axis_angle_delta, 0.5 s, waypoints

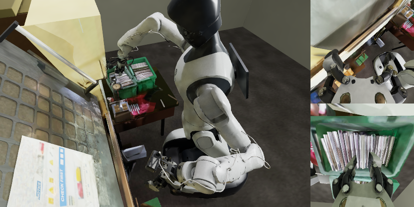R 535 -412 158, 30 17 -94, 50 -86 0, 33. L 250 453 332, 74 -30 -60, -36 -93 2, 120. Camera 236 759 1080, 0 -68 -74, -100 0 0

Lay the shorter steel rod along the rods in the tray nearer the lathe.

right position: -11.9 -0.2 3.1; rotation: 0.17 0.81 0.56 14.2; gripper: 3.6
